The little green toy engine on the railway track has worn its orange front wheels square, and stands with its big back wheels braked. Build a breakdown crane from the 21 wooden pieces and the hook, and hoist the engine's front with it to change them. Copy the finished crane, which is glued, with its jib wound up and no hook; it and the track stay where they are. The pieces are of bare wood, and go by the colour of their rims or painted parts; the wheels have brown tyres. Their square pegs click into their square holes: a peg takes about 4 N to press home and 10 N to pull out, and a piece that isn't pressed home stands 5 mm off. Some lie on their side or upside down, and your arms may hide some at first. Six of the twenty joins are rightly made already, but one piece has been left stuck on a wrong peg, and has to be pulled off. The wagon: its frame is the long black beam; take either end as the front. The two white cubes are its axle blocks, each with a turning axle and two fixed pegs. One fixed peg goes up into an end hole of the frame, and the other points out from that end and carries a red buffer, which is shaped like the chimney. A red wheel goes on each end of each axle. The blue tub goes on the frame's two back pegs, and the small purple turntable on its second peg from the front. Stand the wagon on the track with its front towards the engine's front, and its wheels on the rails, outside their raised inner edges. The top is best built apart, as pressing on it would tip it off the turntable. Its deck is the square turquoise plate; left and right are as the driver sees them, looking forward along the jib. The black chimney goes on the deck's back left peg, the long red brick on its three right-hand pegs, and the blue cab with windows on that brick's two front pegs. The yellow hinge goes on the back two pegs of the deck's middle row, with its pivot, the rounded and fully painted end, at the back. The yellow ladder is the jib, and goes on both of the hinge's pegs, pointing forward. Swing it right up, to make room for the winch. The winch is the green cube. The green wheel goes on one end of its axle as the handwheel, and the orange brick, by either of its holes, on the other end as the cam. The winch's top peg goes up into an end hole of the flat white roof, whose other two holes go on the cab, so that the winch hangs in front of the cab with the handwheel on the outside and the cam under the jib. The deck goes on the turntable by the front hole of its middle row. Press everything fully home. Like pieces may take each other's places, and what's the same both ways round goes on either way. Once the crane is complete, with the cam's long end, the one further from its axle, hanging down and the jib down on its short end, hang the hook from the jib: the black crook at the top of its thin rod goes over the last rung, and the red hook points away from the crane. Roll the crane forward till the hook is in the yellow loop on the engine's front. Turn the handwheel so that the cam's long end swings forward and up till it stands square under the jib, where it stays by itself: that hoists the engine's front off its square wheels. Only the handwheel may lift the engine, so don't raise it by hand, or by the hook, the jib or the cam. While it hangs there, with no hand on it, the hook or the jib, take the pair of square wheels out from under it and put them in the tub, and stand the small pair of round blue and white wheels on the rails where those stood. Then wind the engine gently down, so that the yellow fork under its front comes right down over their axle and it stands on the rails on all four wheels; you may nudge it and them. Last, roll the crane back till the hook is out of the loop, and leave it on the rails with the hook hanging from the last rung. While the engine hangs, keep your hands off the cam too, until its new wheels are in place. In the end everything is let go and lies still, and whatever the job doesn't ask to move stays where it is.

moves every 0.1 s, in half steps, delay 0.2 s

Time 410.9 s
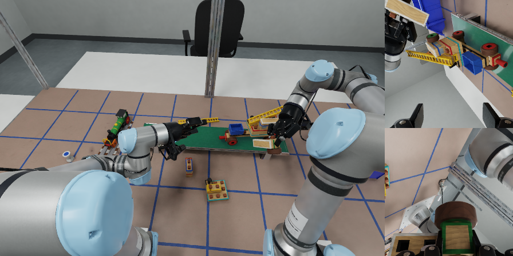C548 R576654362443534425539431439032 L511652384581531551455587519072

hold
L502500500502500502500
L508500499508502503500
L514502499515506509500
L524502498525512514500
L534504497536518521500
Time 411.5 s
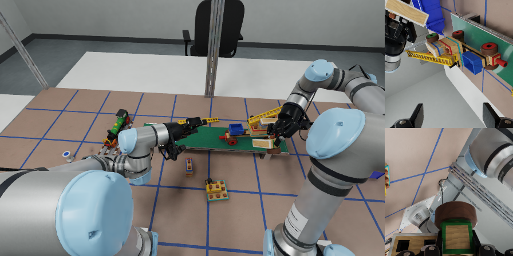C548 R576654362443534425539431439032 L511652384580531551454587520072

L544504496547522526500
L554504493555526531500
L563506490566530536500
L571506488574534539500
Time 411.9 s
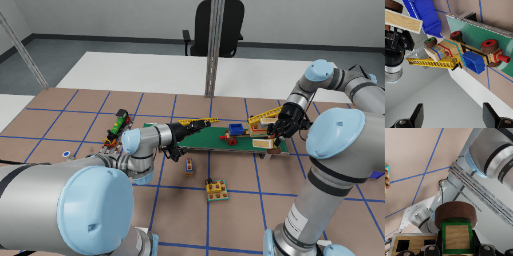C548 R576654362443534425539431439032 L515652384581530550450579535072

L579508485580536541500
L585508480586538542500
L590510478590540544500
L594510473594540544500
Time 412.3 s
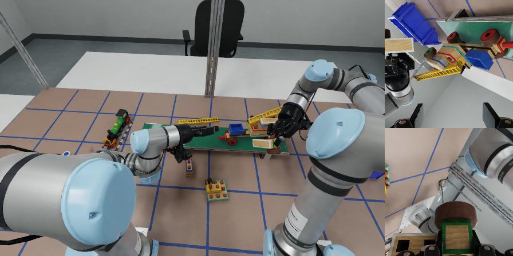C548 R576654362443534425539431439032 L523653382583529547445556562072

L598512469596540543500
L599512465596540541500
L599514461596540540500
L597514457596538538500
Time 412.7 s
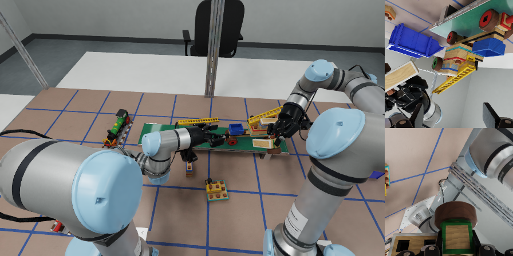C548 R576654362443534425539431439032 L534654379586527544451518585072

L592514455591536534500
L588514454587534532500
L582514454583530529500
L574514457575528525500
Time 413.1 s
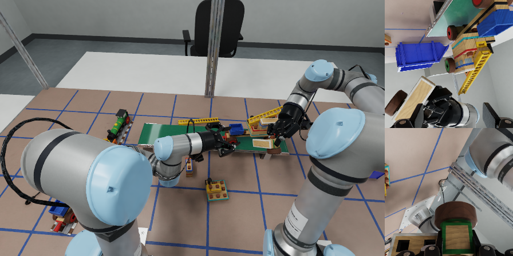C548 R576654362443534425539431439032 L545656374588524540466476591072

L567512460566524522500
L557510465556520517500
L546508472545516514500
L532506479533512509500
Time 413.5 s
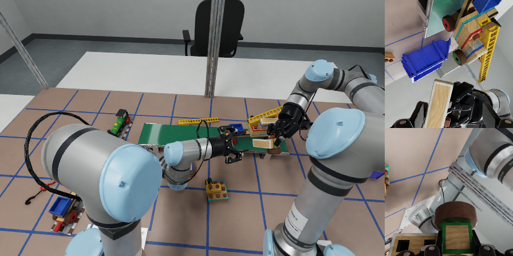C548 R576654362443534425539431439032 L554657369590522537480445581072

L521504486521508506500
L511504493512504503500
L506502497506502501500
hold
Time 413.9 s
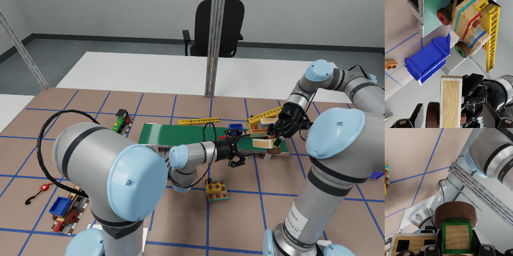C548 R576654362443534425539431439032 L559658366591521535488432572072

hold
hold
hold
L508502503500502500475
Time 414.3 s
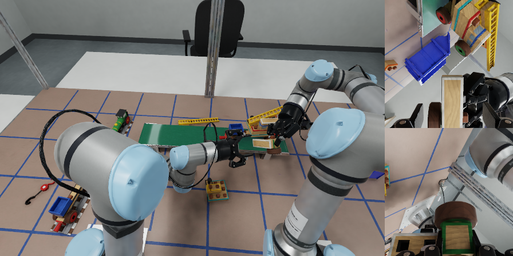C548 R576654362443534425539431439032 L559658366592520535488431571072

L514502505500502502475
L519504508500502502475
L519504506
L519504506498502502485
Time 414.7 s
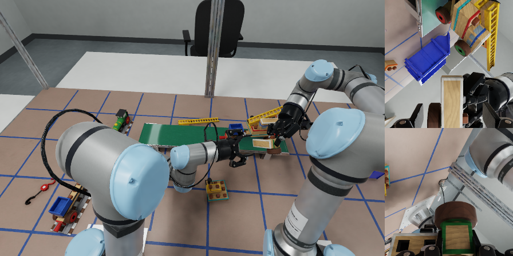C548 R576654362443534425539431439032 L560658366592520534489430571067

L519504506
L519504506
L517504507
L517504507
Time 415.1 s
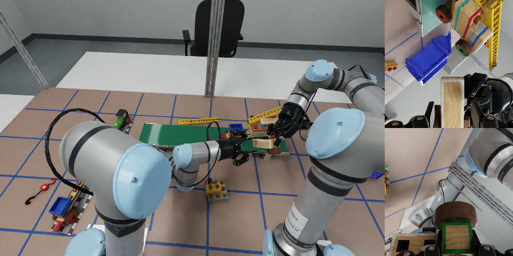C548 R576654362443534425539431439032 L562659367592521534490430571047

L515504507
L514504505
L512504505
L511504505
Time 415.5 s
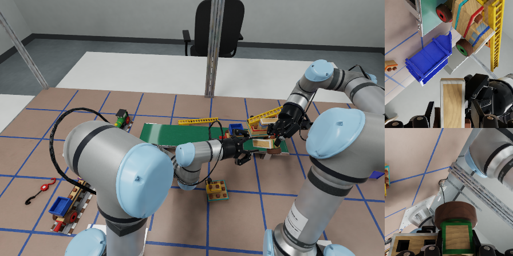C548 R576654362443534425539431439032 L564659368592521533490430571047

L510504503
L508504503
L508502503
L508502503
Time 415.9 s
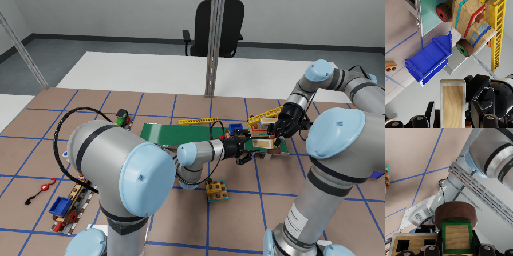C548 R576654362443534425539431439032 L566660368592521533490430571047

L508502503
L506502503
L506502503
L506502503
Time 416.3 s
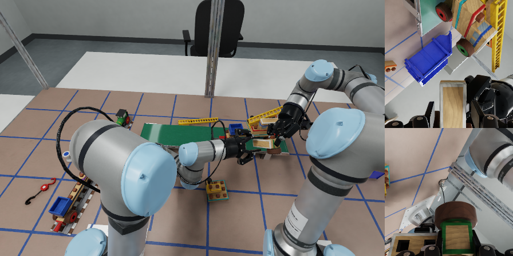C548 R576654362443534425539431439032 L567660369592521533490430571047

L506502503
L506502501
L506502501
L506502501
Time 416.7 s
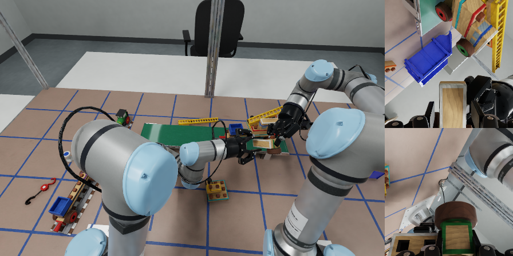C548 R576654362443534425539431439032 L568660369592521533490430571047

L504502502
L502502502500498500460
L502502500500498500460
L500502500500500500460
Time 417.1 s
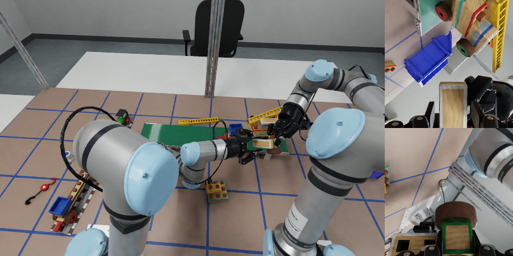C548 R576654362443534425539431439032 L568660369592521533490430571047

hold
L500500500500500500462
L500500500500500500469
L500500500500500500469
